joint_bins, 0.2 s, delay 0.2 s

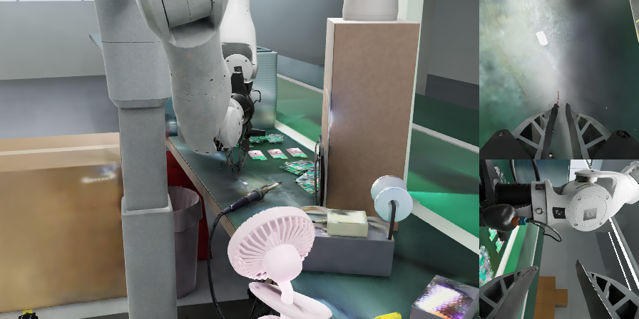R joints -70 -15 -4 -115 -58 9 -47, 221 -54 219, 49 87 -1, 1 1 100, 47. L joints 13 -63 47 -109 -57 39 3, 214 60 12, -2 -14 -99, -99 15 0, 14. Camera -35 -1157 450, 20 93 -31, 98 -21 0

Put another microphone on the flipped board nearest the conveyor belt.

128 128 128 128 128 128 128 146 128 128 128 128 128 128 128 22
